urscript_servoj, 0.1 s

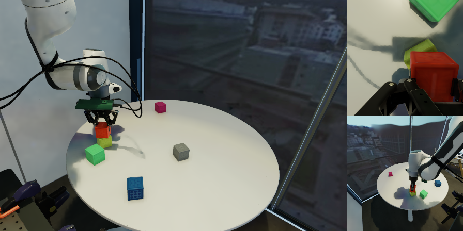R joints 13 34 10 -120 -15 154 -7, 527 233 84, -1 0 -100, -67 74 0, 45. Camera 123 -460 578, 70 54 -47, 64 -77 8
servoj([0.2299, 0.5930, 0.1720, -2.0899, -0.2568, 2.6897, -0.1147])
rq_move(126)

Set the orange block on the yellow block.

servoj([0.2345, 0.5891, 0.1673, -2.0989, -0.2563, 2.6986, -0.1146])
rq_move(241)
